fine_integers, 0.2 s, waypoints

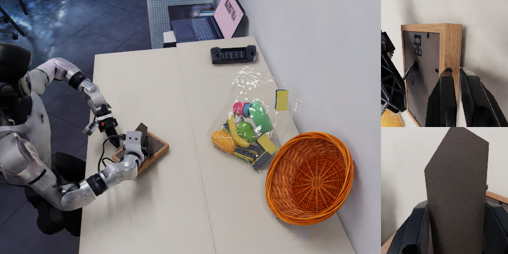R 327 20 66, 29 91 -30, 95 -32 -4, 39. L 240 46 37, 25 -79 -56, -40 44 -80, 7. Camera 328 -782 979, 15 66 -73, 97 -23 -1
32700,2009,6637,-17027,-11880,-12209,3929,24028,4593,3659,-7521,26442,-14660,727

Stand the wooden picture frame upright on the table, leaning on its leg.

33029,705,9506,-16910,-11784,-12328,0,24188,3394,7018,-7432,24848,-15341,3732
